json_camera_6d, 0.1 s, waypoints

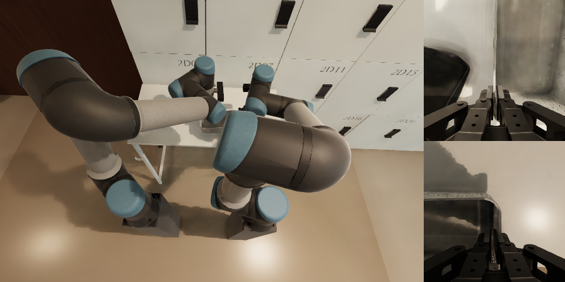R 180 -106 990, -2 48 88, 100 -2 4, 4. L -33 -143 1003, -3 47 88, 4 88 -47, 3. Camera 929, 2 -47 -88
{"right": {"position": [0.180, -0.106, 0.990], "rotation": [-0.035, -0.879, 0.476, 0.999, -0.020, 0.037], "gripper": 0.004}, "left": {"position": [-0.033, -0.143, 1.003], "rotation": [0.999, -0.024, 0.041, 0.040, 0.882, -0.470], "gripper": 0.003}}

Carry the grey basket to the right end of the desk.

{"right": {"position": [0.206, -0.097, 0.997], "rotation": [-0.025, -0.879, 0.477, 0.999, -0.011, 0.032], "gripper": 0.000}, "left": {"position": [-0.006, -0.137, 1.013], "rotation": [0.999, -0.008, 0.035, 0.024, 0.879, -0.476], "gripper": 0.000}}
